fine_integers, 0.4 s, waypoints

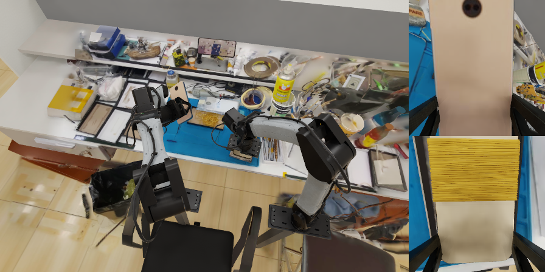R 235 -6 32, 18 -6 -98, -13 -99 4, 78. L 284 257 179, 75 -37 -54, 13 -73 67, 75. Camera -216 69 838, 52 10 -85, 19 -98 0
23451,-621,3242,30699,-1941,2847,7752,28374,25668,17879,22603,5438,9729,7506

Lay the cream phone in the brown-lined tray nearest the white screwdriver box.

24590,109,3818,30948,-2004,3091,9040,28379,25671,17885,22585,5419,9729,6050
